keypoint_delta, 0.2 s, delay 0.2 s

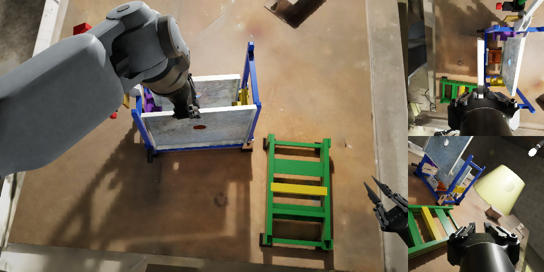R 405 928 197, -41 28 87, 61 -62 49, 21. L -14 755 307, 26 97 3, -8 -1 100, 12. Camera 1149, 0 95 32, 100 0 0

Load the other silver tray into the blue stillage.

R500500500503498502497503498 L498502553500501488497500511
